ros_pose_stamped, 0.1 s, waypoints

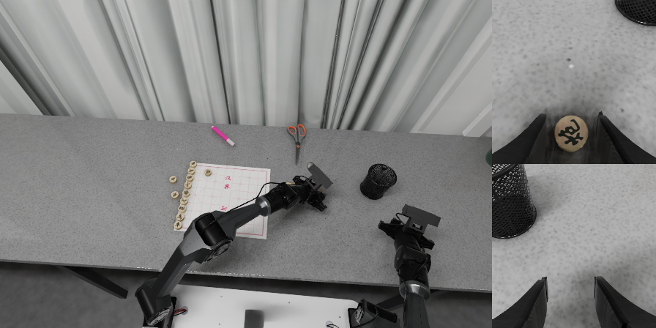R 256 -414 78, 70 -29 -65, -38 -93 1, 36. L 387 -184 23, 47 -59 -66, -79 -61 -1, 36. Camera -116 43 905, 56 3 -82, 6 -100 0
right_pose: {position: {x: 0.2565, y: -0.4143, z: 0.0784}, orientation: {x: 0.891, y: -0.173, z: 0.412, w: 0.083}}
right_gripper: {position: 0.0359}
left_pose: {position: {x: 0.3870, y: -0.1839, z: 0.0230}, orientation: {x: 0.817, y: -0.402, z: 0.373, w: 0.178}}
left_gripper: {position: 0.0362}

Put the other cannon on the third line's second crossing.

right_pose: {position: {x: 0.2563, y: -0.4147, z: 0.0777}, orientation: {x: 0.889, y: -0.176, z: 0.414, w: 0.085}}
right_gripper: {position: 0.0358}
left_pose: {position: {x: 0.3871, y: -0.1839, z: 0.0178}, orientation: {x: 0.818, y: -0.405, z: 0.366, w: 0.179}}
left_gripper: {position: 0.0373}
